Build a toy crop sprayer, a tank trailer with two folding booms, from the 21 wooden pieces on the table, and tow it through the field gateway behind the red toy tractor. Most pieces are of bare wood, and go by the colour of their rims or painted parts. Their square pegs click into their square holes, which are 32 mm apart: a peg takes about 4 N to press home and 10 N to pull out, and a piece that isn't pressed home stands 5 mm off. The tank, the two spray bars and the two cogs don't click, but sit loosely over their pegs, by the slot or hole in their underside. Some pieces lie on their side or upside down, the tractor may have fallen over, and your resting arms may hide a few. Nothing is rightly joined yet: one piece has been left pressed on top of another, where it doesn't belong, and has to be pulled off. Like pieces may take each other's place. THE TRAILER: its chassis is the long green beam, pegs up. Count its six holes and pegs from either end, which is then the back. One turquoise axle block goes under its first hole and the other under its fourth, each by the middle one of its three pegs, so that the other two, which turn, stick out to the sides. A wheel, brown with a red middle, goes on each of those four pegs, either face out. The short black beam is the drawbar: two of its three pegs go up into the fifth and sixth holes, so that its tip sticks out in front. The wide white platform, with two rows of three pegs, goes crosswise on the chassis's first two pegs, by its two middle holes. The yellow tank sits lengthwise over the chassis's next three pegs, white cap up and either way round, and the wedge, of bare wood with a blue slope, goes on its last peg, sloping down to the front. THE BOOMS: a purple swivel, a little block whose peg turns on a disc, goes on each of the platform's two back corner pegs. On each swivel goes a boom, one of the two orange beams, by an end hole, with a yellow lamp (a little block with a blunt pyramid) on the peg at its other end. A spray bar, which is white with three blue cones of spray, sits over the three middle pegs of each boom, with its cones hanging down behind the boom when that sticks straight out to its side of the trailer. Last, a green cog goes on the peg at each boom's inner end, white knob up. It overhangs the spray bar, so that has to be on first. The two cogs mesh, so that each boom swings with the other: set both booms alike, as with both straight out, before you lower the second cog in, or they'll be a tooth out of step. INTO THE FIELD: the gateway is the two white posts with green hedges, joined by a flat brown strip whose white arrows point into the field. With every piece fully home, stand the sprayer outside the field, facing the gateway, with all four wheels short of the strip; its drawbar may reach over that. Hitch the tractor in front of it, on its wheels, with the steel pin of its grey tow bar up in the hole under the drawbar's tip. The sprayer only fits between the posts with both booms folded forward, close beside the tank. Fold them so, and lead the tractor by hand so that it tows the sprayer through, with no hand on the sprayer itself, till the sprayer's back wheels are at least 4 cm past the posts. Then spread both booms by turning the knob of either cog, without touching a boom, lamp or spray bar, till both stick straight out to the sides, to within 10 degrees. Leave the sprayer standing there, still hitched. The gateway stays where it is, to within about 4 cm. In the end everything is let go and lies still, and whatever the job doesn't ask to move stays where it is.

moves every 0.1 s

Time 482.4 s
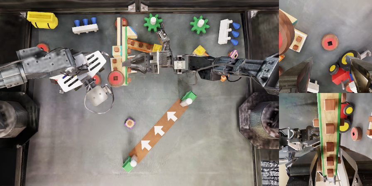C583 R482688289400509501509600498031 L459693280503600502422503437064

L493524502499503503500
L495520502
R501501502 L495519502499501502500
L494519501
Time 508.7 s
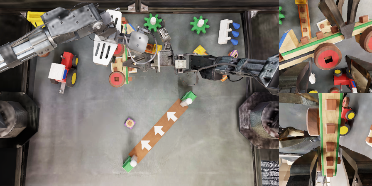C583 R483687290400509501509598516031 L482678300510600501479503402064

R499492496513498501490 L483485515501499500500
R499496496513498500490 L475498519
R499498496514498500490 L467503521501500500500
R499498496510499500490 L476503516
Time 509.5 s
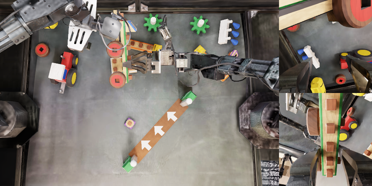C583 R483683291400507502507587548031 L461680312506600502477503403064

R499499495514498499490 L462510514501501501500
R499499496514498499490 L463509511
R499500495514498499490 L462510509501501501500
R499500496515498500490 L462510509501501501500
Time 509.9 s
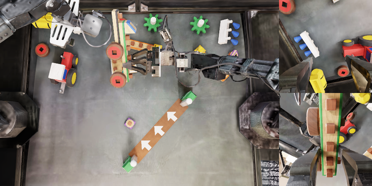C583 R483682291400507502507577563031 L448684316505600502475504403064

R498499495515498500490 L462512507
R498499494515498500490 L462513504500501501500
R499499495514498500490 L461514502500501501500
R499499496514498500490 L461514500500501501500
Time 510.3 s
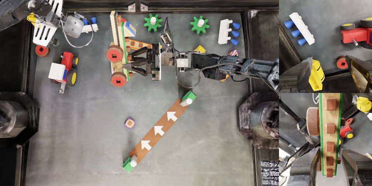C583 R483681292400506502505564577031 L434688317503600503473504404064

R499499496514498499490 L461515498500501501500
R499500495514498499490 L461516496499501502500
R498500496514499500490 L461516495499501502500
R498500496514499500490 L463519492
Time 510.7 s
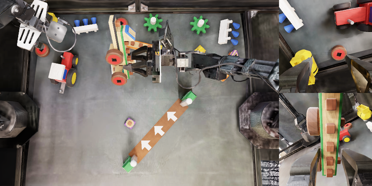C583 R483681292400506501504549587031 L420693316502600503471503404064

R499500497514499500490 L464521491499501501500
R499501497514499499490 L466523489499502501500
R498502496515498499490 L474528490
R499502495515498499490 L482531491498500501500
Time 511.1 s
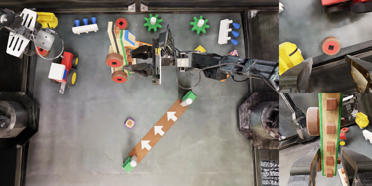C583 R483680293400506501503531595031 L409701313501600503469503405064

R499503496513499499490 L489529493
R498502495515498500490 L494519495
R499502496518498500490 L498511498
R499502496520498500490 L499507498
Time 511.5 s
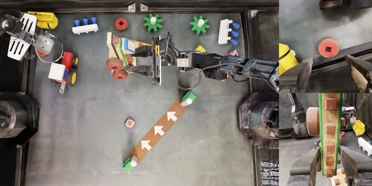C583 R483680293400506501501508600031 L407705312501600503469503405064

R499504495520498499490 L499506498
R499503495520498500490 L498505498
R499504496519498499490 L499505498
R499504497519499499490 L499506497
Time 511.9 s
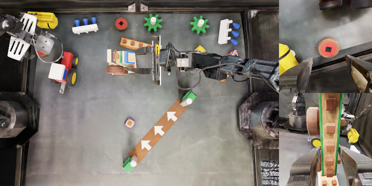C583 R483679294400505500499481598031 L407705312501600503469503405064

R498505496519498499490 L498505498
R499507496519498499490 L499505498
R499508497519499499490 L500504499
R499509496519498499490 L499505498
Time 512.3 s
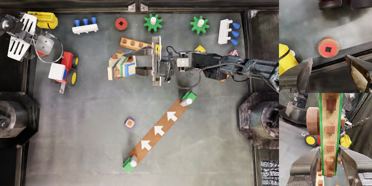C583 R483678294400505500498457590031 L407705312501600503469503405064

R498511495518498498490 L499505498
R498513496518498498490 L499505499
R499514495518498498490 L499504498
R499515496517498498490 L499502499
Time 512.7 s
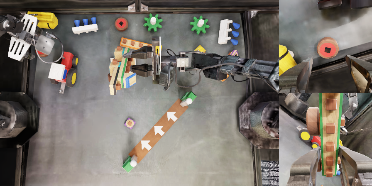C583 R483678294400505500496431572031 L407706312500600502469502405064

R499517496517498498490 L500503499
R499517495518498498490
R499518496517499498490 L500502499
R499519496517499498490
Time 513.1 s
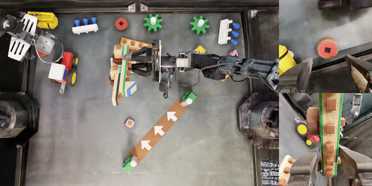C583 R483679295400505499495413550031 L407706312500600502469502405064

R499518496517499498490
R499519495517498498490
R500519495517498498490
R500520495517498497490
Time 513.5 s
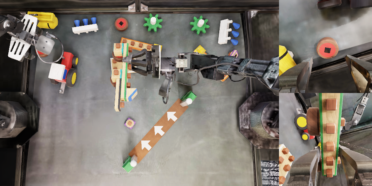C583 R483680294400505499494403524031 L407707311500600501469501405064

R499519495517498497490
R500518496515499498490
R500518496514499498490
R499515495507499498490
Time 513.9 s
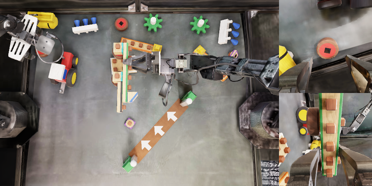C583 R483682294400506499494400501031 L407707311500600501469501405064

R499513495
R500513496497499498490
R500513495497499498490
R500512495497499498490
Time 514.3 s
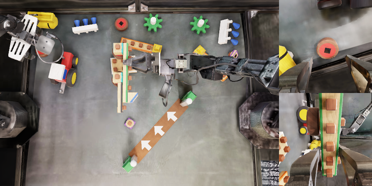C583 R483682294400506499494400499031 L407707311500600501469501405064

R499512494497499498490
R499513495496500498490
R499513495497500498490
R500513495496499498490
R500513495496499498490
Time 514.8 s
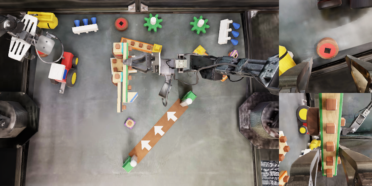C583 R483682294400506499494400498031 L407707311500600501469501405064

R500513494496499498490
R499513494496499498490
R499514495496499497490
R499512495496499498490
R499511496496500498490
R499511495496500498490
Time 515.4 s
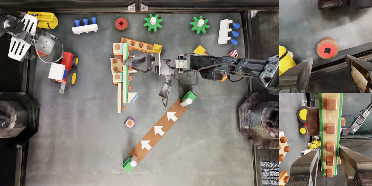C583 R483682294400506499494400498031 L407707311500600501469501405064

R500512495496500498490
R500512496496500498490
R500512495496499498490
R500512495496499498490
R500512495496499498490
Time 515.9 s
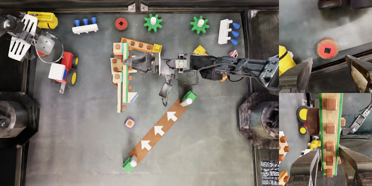C583 R483682294400506499494400498031 L407707311500600501469501405064

R500512495496499498490
R499511495496499498490
R500512495496500498490
R499512495496500498490
R499512494496499498490
R500513495496499497490
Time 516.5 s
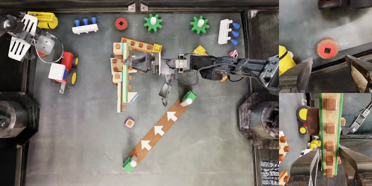C583 R483682294400506499494400498031 L407707311500600501469501405064

R500513495497499497490
R499512494496499498490
R498511493496499498490
R500512496496500498490
R499510496496500498490 L501508499
R500512496496500498490 L501515499501501500500
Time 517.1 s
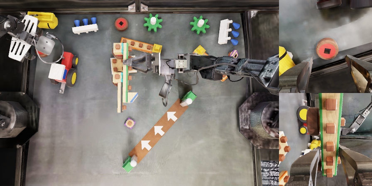C583 R483682294400506499494400498031 L407708311500600501469502405064

R499511496496500498490 L502518501
R500512496496500498490 L502515500
R500512496496499498490 L503512500
R500511494496499498490 L502511499
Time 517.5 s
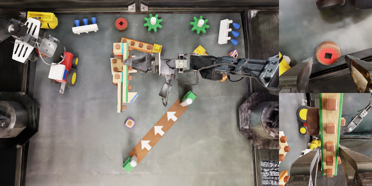C583 R483682294400506499494400498031 L407713312501600502469502405064

R499512494496499498490 L502510499
R499513495496499498490 L502510500
R500511495496500498490 L501511499
R500513495496499497490 L502510499
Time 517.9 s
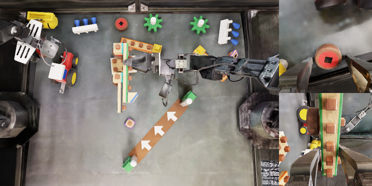C583 R483682294400506499494400498031 L407716312501600502469503405064

R500513495496499497490 L502507499
R500513495496500498490 L501504499
R499511496496500498490 L502502499
R499511496496500498490 L501502498
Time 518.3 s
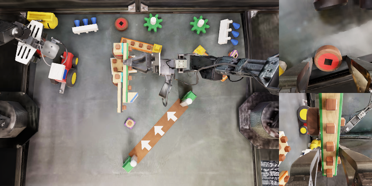C583 R483682294400506499494400498031 L407717312501600503469503405064

R499511495496499498490 L502502499
R499511495496499498490 L502501500500500500460
R499511495496499498490 L502501500500500500460
R499511495496499498490 L501502499500500500460
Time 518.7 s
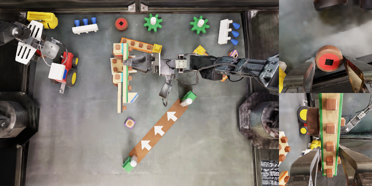C583 R483682294400506499494400498031 L407717311500600502469502405052

R499511495496499498490 L501501499500500500460
R499510494496500498490 L502501499500500500460
R499511495496500498490 L502501499
R499511495496500498490 L501502499
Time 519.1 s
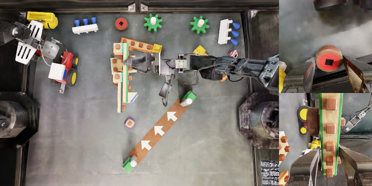C583 R483682294400506499494400498031 L407717311500600502469502405052

R500511496496499498490
R500511495496499498490 L502501500
R499511495496499498490
R499511495496499498490 L502501499
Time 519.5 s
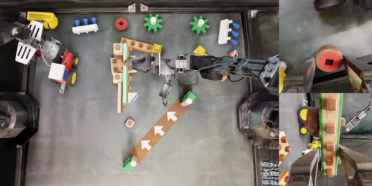C583 R483683294400507499493400498031 L407717311500600503469502405052

R499510495496499498490 L501501498
R500511495496499498490 L502501500
R499510495496500499490 L502501499
R499510496496500499490
R499510496496500498490 L502501499
R500511496497500498490
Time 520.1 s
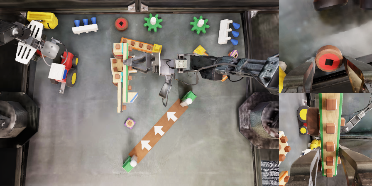C583 R483682294400506499494400498031 L407717311500600503469503405051

R499510496497500498490
R500511496496499498490
R500512495496499498490 L502501499
R500510496496499498490
R499511495496499498490
R499510495497500499490
